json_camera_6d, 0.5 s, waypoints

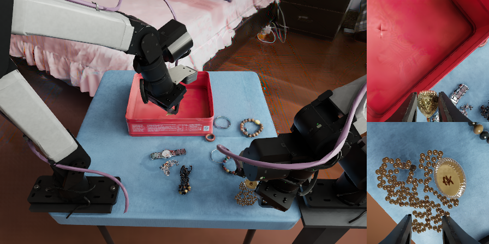R 186 170 579, -12 62 78, 57 -60 56, 29. L -32 -36 685, 22 52 83, 74 46 -49, 19. Camera 557, -1 -72 -70
{"right": {"position": [0.186, 0.170, 0.579], "rotation": [-0.811, -0.512, 0.283, 0.573, -0.595, 0.564], "gripper": 0.029}, "left": {"position": [-0.032, -0.036, 0.685], "rotation": [0.634, -0.721, 0.280, 0.741, 0.463, -0.486], "gripper": 0.019}}

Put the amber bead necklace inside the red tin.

{"right": {"position": [0.131, 0.049, 0.576], "rotation": [-0.858, -0.465, 0.219, 0.490, -0.613, 0.620], "gripper": 0.005}, "left": {"position": [-0.104, -0.080, 0.716], "rotation": [0.643, -0.724, 0.250, 0.728, 0.475, -0.495], "gripper": 0.006}}
